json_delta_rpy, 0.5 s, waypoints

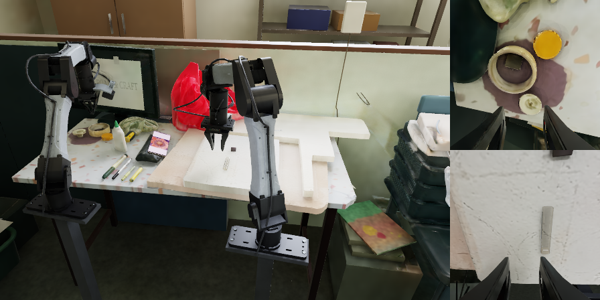R 276 -105 118, -2 2 -100, 6 -100 -2, 31. L 444 467 126, 8 3 -100, -93 -35 -8, 40. Camera -603 -332 630, 84 19 -50, 23 -97 1

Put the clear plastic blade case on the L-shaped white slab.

{"right": {"position": {"x": 4.8, "y": -27.5, "z": -7.5}, "rotation": {"roll": -0.9, "pitch": -1.3, "yaw": 1.0}}, "left": {"position": {"x": -0.5, "y": -0.1, "z": 0.1}, "rotation": {"roll": 0.0, "pitch": 0.0, "yaw": -0.1}}}
